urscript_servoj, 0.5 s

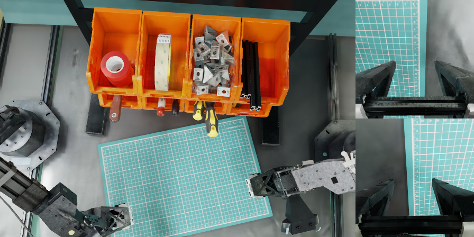R joints 21 -6 50 -1 40 -83, -94 -221 39, -3 10 -100, -27 96 10, 56. L joints -41 9 31 9 48 28, -208 192 37, 5 -9 -99, -25 96 -10, 56. Camera -144 28 879, 25 0 -97, 6 -100 1
servoj([0.3733, -0.1045, 0.8674, -0.0215, 0.7008, -1.4448]) # right
rq_move(0) # right
servoj([-0.7087, 0.1647, 0.5326, 0.1537, 0.8396, 0.4948]) # left
rq_move(0) # left

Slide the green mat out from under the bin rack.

servoj([0.3690, -0.0633, 0.8645, -0.0225, 0.6558, -1.4482]) # right
servoj([-0.7044, 0.1768, 0.5541, 0.1595, 0.7995, 0.4923]) # left
